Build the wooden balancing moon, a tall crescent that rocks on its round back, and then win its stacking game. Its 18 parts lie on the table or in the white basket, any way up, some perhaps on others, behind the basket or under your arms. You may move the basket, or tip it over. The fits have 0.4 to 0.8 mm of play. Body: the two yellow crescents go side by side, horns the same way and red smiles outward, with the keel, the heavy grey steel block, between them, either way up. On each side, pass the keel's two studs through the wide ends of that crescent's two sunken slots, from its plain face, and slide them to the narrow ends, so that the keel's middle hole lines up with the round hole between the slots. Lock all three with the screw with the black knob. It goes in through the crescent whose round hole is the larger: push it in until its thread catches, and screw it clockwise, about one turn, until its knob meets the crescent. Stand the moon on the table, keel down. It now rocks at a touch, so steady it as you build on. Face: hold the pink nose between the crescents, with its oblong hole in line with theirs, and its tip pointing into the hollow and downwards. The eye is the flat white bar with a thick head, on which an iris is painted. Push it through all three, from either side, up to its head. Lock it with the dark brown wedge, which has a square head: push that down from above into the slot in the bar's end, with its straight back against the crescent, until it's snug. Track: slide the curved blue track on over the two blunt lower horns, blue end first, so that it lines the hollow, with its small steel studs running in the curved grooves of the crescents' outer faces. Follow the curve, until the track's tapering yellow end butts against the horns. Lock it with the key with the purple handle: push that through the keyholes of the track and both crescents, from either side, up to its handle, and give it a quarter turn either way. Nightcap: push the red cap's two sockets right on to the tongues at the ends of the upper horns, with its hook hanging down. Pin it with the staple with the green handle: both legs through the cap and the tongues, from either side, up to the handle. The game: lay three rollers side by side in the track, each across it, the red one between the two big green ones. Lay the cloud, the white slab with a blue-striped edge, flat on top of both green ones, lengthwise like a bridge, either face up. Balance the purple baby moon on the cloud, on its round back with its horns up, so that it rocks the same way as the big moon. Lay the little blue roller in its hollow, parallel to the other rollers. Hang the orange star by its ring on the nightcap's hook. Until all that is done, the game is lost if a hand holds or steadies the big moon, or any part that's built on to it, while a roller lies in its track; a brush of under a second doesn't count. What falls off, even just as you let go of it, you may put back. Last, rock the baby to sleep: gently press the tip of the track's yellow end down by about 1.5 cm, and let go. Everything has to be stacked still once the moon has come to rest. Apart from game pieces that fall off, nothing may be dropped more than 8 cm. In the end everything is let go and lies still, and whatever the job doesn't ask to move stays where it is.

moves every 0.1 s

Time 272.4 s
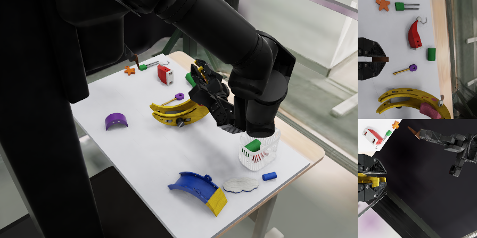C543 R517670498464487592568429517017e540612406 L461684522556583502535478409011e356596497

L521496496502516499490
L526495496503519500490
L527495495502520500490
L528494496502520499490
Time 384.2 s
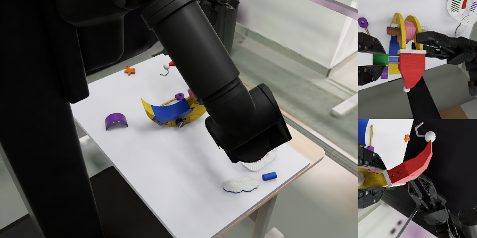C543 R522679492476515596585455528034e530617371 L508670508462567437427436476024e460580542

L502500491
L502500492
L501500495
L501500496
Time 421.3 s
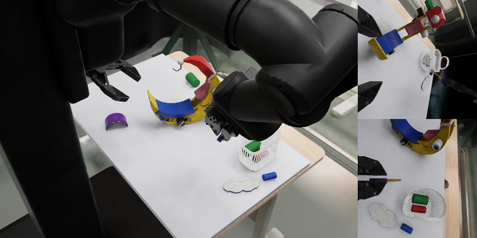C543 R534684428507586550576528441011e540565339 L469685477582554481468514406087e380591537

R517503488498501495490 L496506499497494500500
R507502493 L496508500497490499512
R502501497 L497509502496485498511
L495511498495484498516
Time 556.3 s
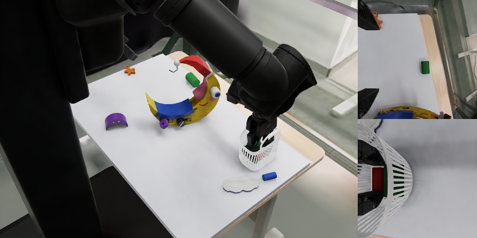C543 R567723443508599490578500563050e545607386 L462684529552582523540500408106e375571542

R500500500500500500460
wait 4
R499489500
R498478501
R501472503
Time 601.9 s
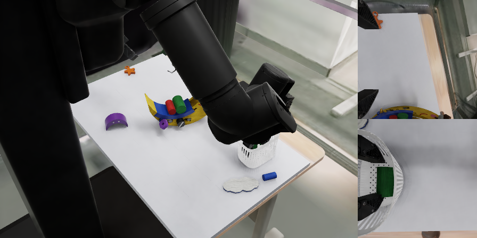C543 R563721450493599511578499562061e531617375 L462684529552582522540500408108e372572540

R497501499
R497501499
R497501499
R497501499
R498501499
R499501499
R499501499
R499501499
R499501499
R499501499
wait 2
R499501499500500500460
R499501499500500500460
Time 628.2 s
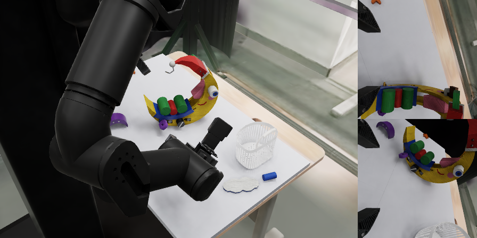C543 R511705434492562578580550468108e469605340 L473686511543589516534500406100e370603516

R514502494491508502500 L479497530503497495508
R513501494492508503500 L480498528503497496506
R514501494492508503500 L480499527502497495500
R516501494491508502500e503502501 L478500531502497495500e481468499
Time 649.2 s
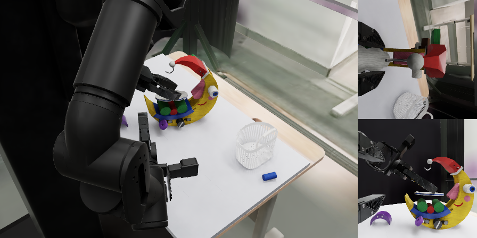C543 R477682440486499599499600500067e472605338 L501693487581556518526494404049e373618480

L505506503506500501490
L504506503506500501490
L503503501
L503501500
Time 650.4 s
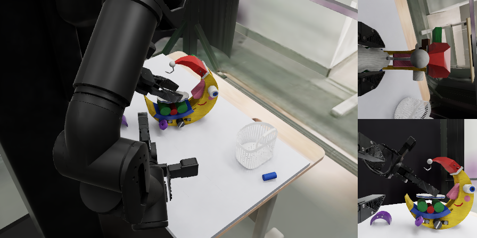C543 R477682440486499599499600500067e472605338 L502696488581555523528499404049e375619479

L495508498
L497507499
L499504499
hold
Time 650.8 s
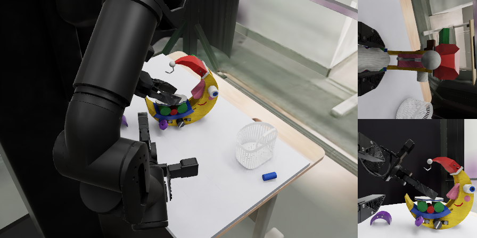C543 R477682440486499599499600500067e472605338 L500698488580555523529498404049e375619478

hold
hold
L500500500500500500519
L500500500500500500519
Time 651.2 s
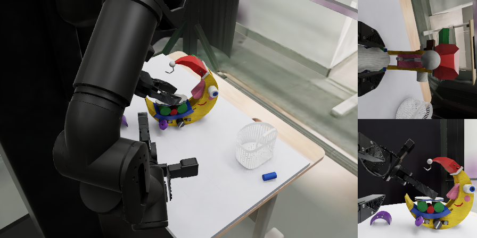C543 R477682440486500599499600500067e472605338 L501698488580555523529498404055e375619478

L500500500500500500517
L500500500500500500507
hold
hold
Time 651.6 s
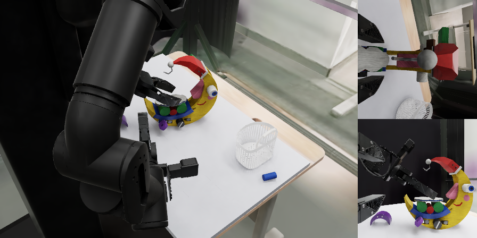C543 R477682440486500599499600500067e472605338 L501698488580555523529498404066e375619478

hold
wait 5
L491494497
L482487495
L466478490
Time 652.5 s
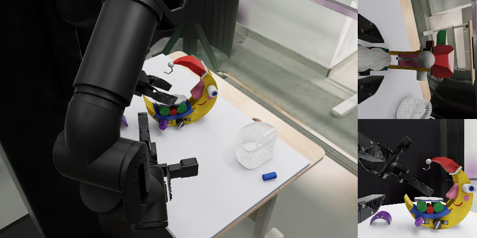C543 R477682440486500599499600500067e472605338 L498695487580555523530497404066e372617478

L456472488
L470483490
L489495495
hold
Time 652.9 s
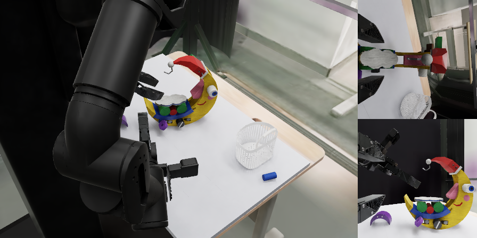C543 R477682440486500599499600500067e472605338 L487688483580555523529497404066e363608480

hold
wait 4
L489506500498501508508
L478511499496501516508
L475509500495500517514
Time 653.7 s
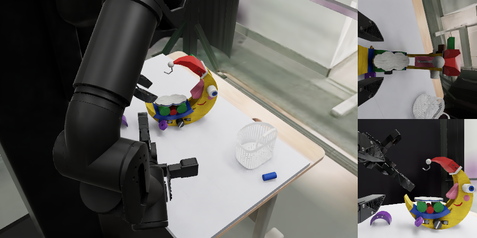C543 R477682440486499599499600500067e472605338 L482691483573565521529499404072e362607481

L475509499495500517510
L475510499495500518514
L477509499495500517510
L479508501495500516514
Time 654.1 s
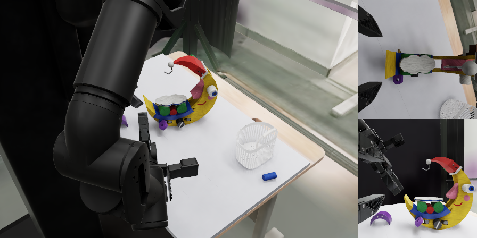C543 R477682440486499599499600500067e472605338 L468697482549586514528499404089e363608480

L479508502495500517510
L480508502496500517515
L481508502496500516511
L492504502497499508507
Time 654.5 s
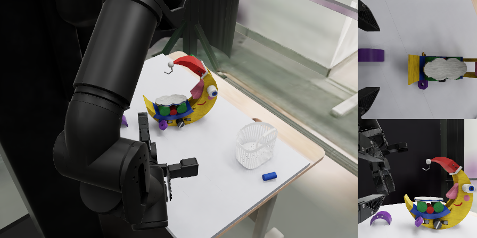C543 R477682440486499599499600500067e472605338 L458701481527596508528500404104e369614475

L494504503498499507505
L487507499497500511500
L489506500497499510500
L496503500498499505500
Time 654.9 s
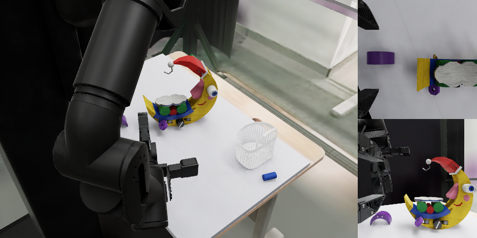C543 R477682440486500599499600500067e472605338 L453703481515599504528500404107e375618471

L496503500498500504500e507508516
L494504499498500506500e506508526
L492506507499500506500
L494506505499500505500
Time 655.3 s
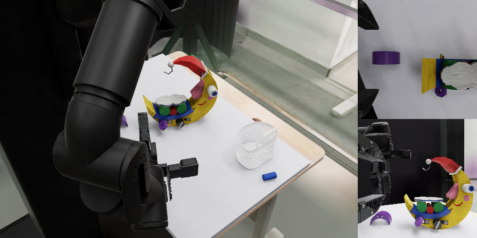C543 R477682440486499599499600500067e472605338 L450705481507600501528500404107e378621478

L494504502499500505500
L494504500499500505500
L494504500499500505500
L497503499
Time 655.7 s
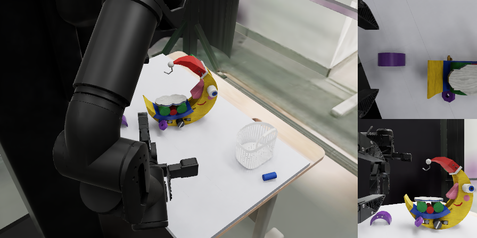C543 R477682440486499599499600500067e472605338 L447706481500600500528500404107e380623481

L500502501e500500507
Le499499506
hold
L502500499
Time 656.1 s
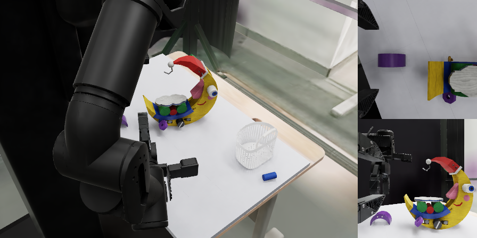C543 R477682440486499599499600500067e472605338 L447706481499600500528501404107e380623483

hold
L502500499
L501500498
L502500498
L502500498
L501500498
L501500498
L502500498
L501505498499500499479
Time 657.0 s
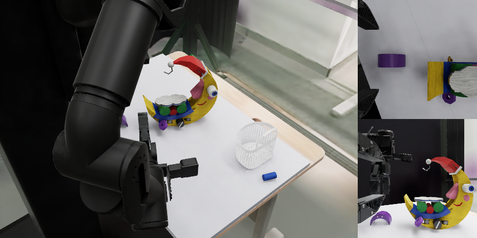C543 R477682440486499599499600500067e472605338 L447707481500600500528500404106e380623484

L501509498499500499479
L500510500500500500460
L501510499500500500470e500498524
L501511499500500500470e500497529
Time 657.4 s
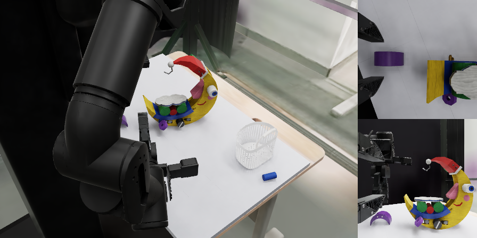C543 R477682440486500599499600500067e472605338 L447710481500600500529500404066e379622489

L499512501500501501483
L500512498500501500490
L501512500
L500509499e503499515
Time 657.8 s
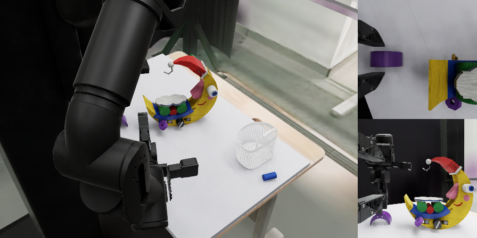C543 R477682440486499599499600500067e472605338 L447715481500600500528500404053e380621494

L501508500e504499517
L500508501
L501508499
L500508500
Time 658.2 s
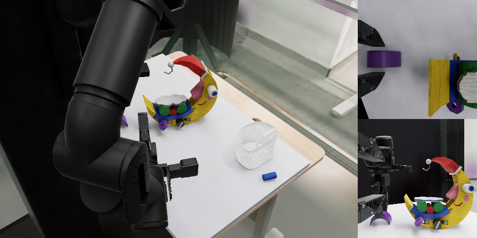C543 R477682440486499599499600500067e472605338 L447718481500600500528500404053e381621498

L501507500
L501504500
hold
hold
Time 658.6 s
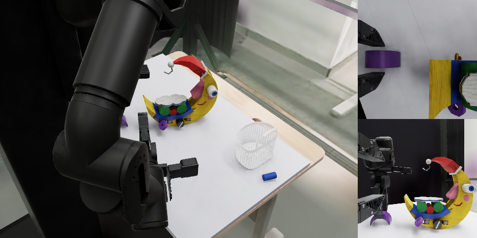C543 R477682440486499599499600500067e472605338 L447719481500600500528500404053e381621498

hold
L501500500499500500460
L501500499499500500460
L500500500500500500460
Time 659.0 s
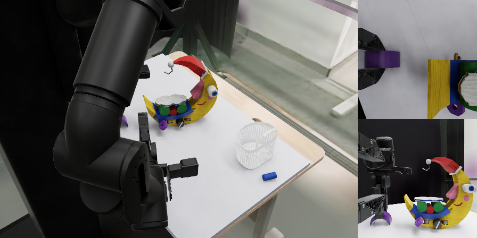C543 R477682440486499599499600500067e472605338 L447719481500600500527500404034e381621498

L500500500500500500467
L500500500500500500467
L500500500500500500467
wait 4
L500487499
L501475499500500498490
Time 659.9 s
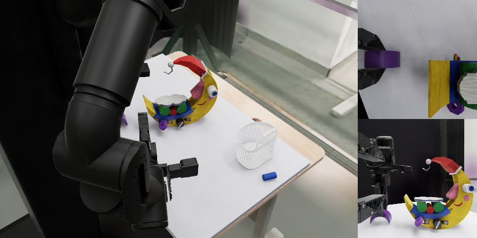C543 R477682440486500599499600500067e472605338 L448716481500600500527500404034e380620499

L507475495498501492490
L508480493497503488490
L509484490497504485490
L510485487497505484490
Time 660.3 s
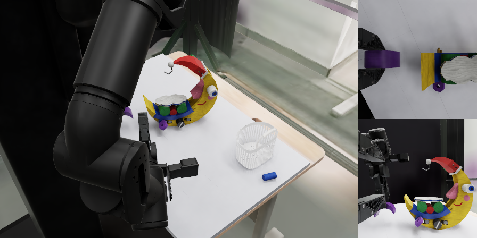C543 R477682440486500599499600500067e472605338 L453709479520598496523492403034e372613504

L508486486496505484490
L509486486496505484490
L507487486496505484490
L508486485496505484490
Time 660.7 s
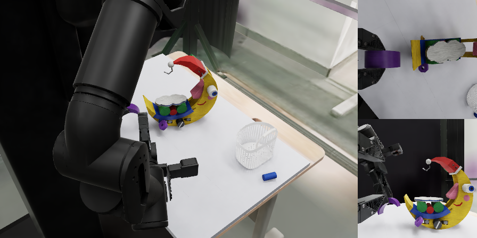C543 R477682440486500599499600500067e472605338 L459703474543589490513482402034e366603510

L507487486496505484490
L508488486496504484490
L506490487496504485490
L507489487496504484490
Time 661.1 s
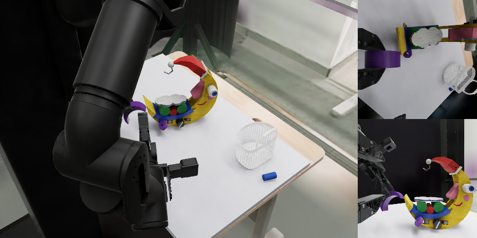C543 R477682440486500599499600500067e472605338 L465696469564575482501475403034e363598512

L507490489497504484490
L507490488496504485490
L509490488496504484490
L510489489497504484490
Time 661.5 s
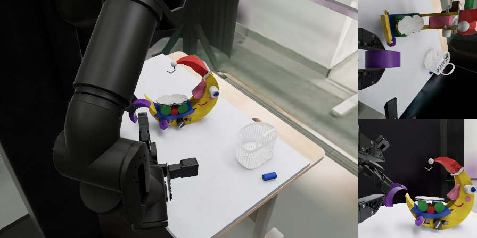C543 R477682440486500599499600500067e472605338 L469691464579555473488471405034e362599510

L510490489497504484490
L512489491496504483490
L512490491496503484490
L513490492497503484490
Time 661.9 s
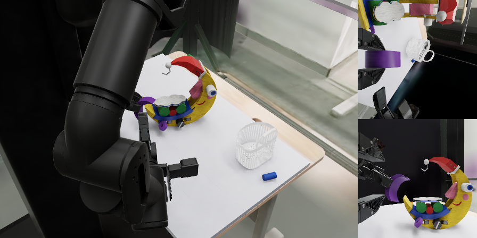C543 R477682440486500599499600500067e472605338 L474685460588533466475471408034e364605503

L513489490497504483490
L513489491497504483490
R504499504496500505518 L508495496498501491490
R509499507493500509518 L504500501
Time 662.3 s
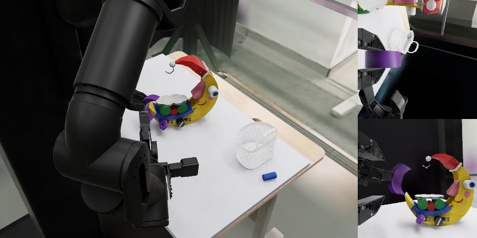C543 R478682441486503599494600496075e473604338 L478682457591516461466473410034e369612498

R507497504496499505514 L501500501
R506497504496499505523
R506498505494500507519
R508497504495500506514
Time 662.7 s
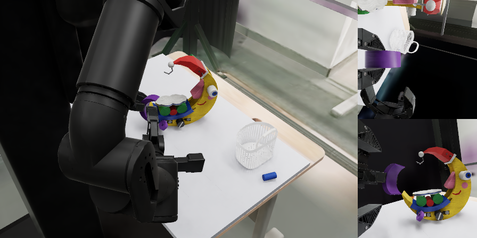C543 R481682444485509599485598489100e475603336 L478682457591516461467473410034e369612498

R504498502497499503505
R504499502497499503506
R505499504496500505505
R507498504496500505500
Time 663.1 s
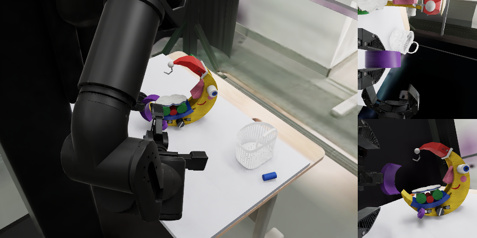C543 R482681445484514598478596483106e476603336 L478682457591516462467473410034e369612498

R507498504496500504500
R505499502
R502499501
hold
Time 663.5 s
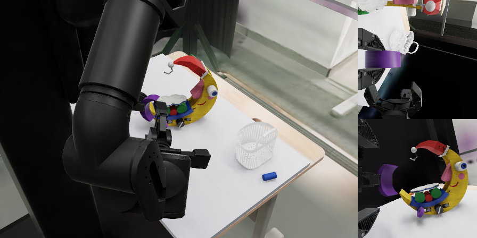C543 R483681446484516597476595481108e477603336 L478682457591516462467473410034e369612498

hold
R501502512500500500486
R501504521500500500486
R500502523501500500489
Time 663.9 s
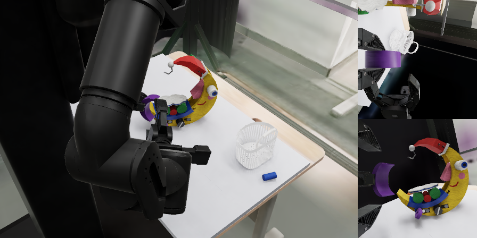C543 R484682450484516597476595480097e476605338 L478682457591516462467473410034e369612498

R499502519500500501495
R498502516
R498501513
R498501510
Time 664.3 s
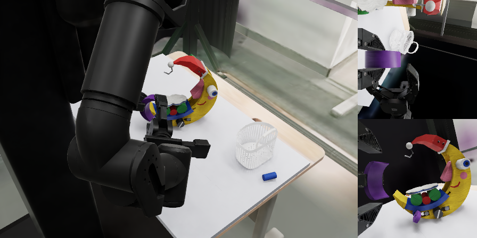C543 R484683456484517597475595480094e476609341 L478682457591516462467473410034e369612498

R498501508
R497501508
R497501508
R497501508
